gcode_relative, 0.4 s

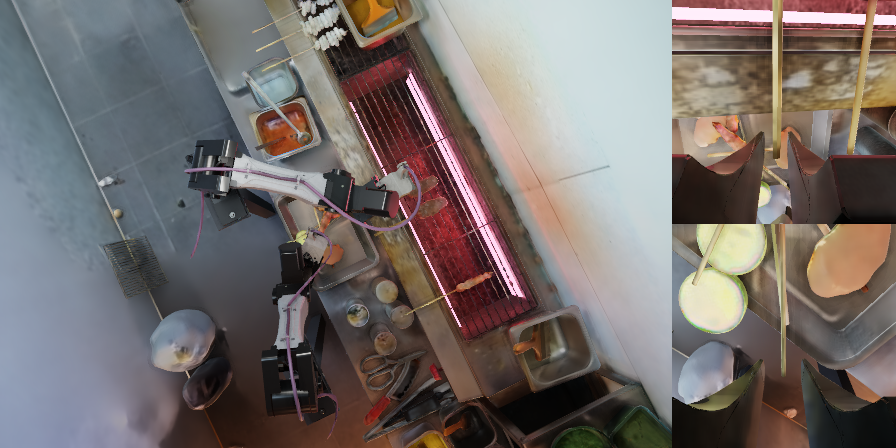R 110 -13 90, 27 25 -93, 66 -75 -1, 27. L 341 52 249, 46 -16 -87, 2 -98 19, 17. Camera 221 12 1364, 2 4 -100, 91 -42 0

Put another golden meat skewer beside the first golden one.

T1 G91 G1 X-0.2 Y0.9 Z-34.0
T2 G91 G1 X0.5 Y-0.5 Z2.5 A0.0 B-0.1 C-0.1 S27.1
